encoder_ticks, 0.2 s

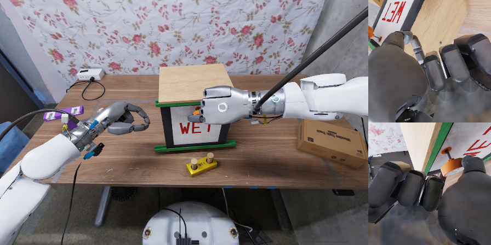R joints -50 -57 -6 -138 -81 51 -7, 404 -19 243, 74 27 -62, 6 -94 -34, 38, tips -60 -141 229, -60 -192 232, -20 -142 134, -1 -145 130, 17 -145 120. L joints 88 33 -13 -125 5 -10 -20, 413 145 203, 6 -76 -64, 100 9 -1, 0, tips -67 163 209, -69 170 211, -35 150 115, -16 152 116, 7 157 113. Camera 42 28 609, 68 1 -74, 0 -100 -1
1483,1400,1976,482,1122,2623,1968,38,-60,-141,229,-60,-192,232,-20,-142,134,-1,-145,130,17,-145,120,3049,2422,1903,625,2102,1940,1819,0,-67,163,209,-69,170,211,-35,150,115,-16,152,116,7,157,113

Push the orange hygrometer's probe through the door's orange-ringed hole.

1507,1408,1956,501,1114,2628,1965,0,-60,-140,229,-60,-192,232,-20,-142,134,-1,-145,130,17,-145,120,3049,2422,1903,625,2102,1940,1819,0,-67,163,209,-69,170,211,-35,150,115,-16,152,116,7,157,113
